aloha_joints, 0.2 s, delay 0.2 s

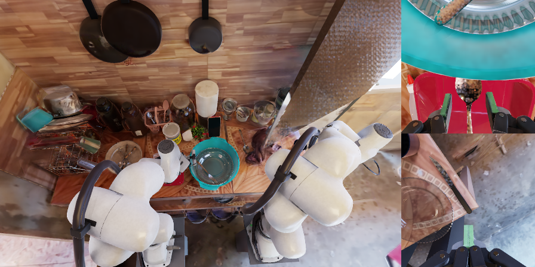R joints -91 -19 37 -145 15 129 -32, 252 -629 212, 0 0 -100, -52 -86 0, 0. L joints -3 -15 -21 -169 -14 162 76, 335 162 96, 11 -3 -99, -99 -10 -11, 50. Camera -91 28 1210, 49 0 -87, -5 -100 -2
[-0.046, -0.260, -0.365, -2.954, -0.238, 2.823, 1.327, 0.55, -1.592, -0.331, 0.640, -2.538, 0.255, 2.254, -0.562, 0.00]

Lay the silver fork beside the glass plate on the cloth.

[-0.170, -0.435, -0.214, -2.856, -0.267, 2.494, 1.666, 0.56, -1.592, -0.331, 0.640, -2.538, 0.255, 2.254, -0.562, 0.00]
